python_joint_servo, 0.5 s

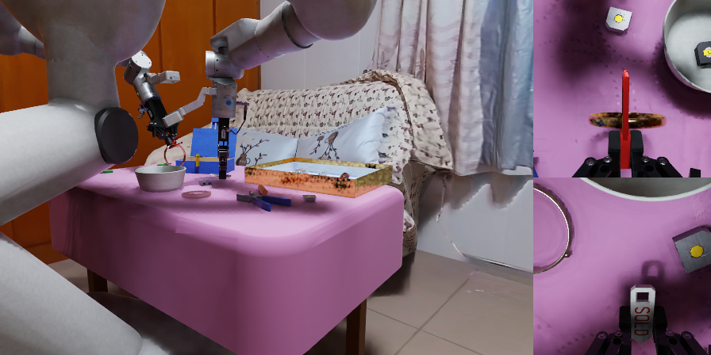R joints 31 46 -72 -111 -36 32 74, 266 -147 37, 0 6 -100, 88 48 3, 15. L joints -54 42 82 -91 -17 11 -60, 327 43 106, -22 -57 -79, -93 37 -1, 7. Camera -518 -566 180, 92 35 -17, 36 -93 -1
right.servo_j([0.548, 0.802, -1.261, -1.937, -0.626, 0.551, 1.294])
right.gripper.move(0.015)
left.servo_j([-0.940, 0.734, 1.438, -1.582, -0.296, 0.191, -1.052])
left.gripper.move(0.007)

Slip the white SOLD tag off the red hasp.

right.servo_j([0.683, 0.765, -1.454, -1.895, -0.635, 0.617, 1.281])
right.gripper.move(0.000)
left.gripper.move(0.000)
